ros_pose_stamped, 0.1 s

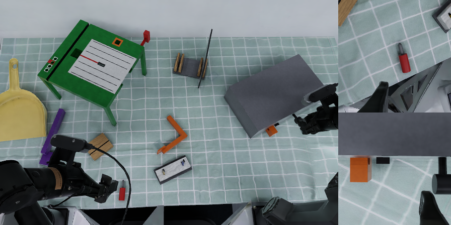R 273 -435 100, 30 16 -94, 46 -89 0, 34. L 91 154 202, 16 -38 -91, -30 -90 32, 99. Camera 0 2 847, 37 -3 -93, -1 -100 3
right_pose: {position: {x: 0.2733, y: -0.4350, z: 0.1005}, orientation: {x: -0.957, y: -0.234, z: -0.168, w: 0.042}}
right_gripper: {position: 0.0343}
left_pose: {position: {x: 0.0909, y: 0.1537, z: 0.2019}, orientation: {x: 0.968, y: -0.136, z: 0.108, w: 0.179}}
left_gripper: {position: 0.0990}

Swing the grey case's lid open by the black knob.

right_pose: {position: {x: 0.2750, y: -0.4349, z: 0.0997}, orientation: {x: -0.956, y: -0.235, z: -0.169, w: 0.040}}
right_gripper: {position: 0.0345}
left_pose: {position: {x: 0.0908, y: 0.1536, z: 0.2020}, orientation: {x: 0.968, y: -0.135, z: 0.108, w: 0.179}}
left_gripper: {position: 0.0991}
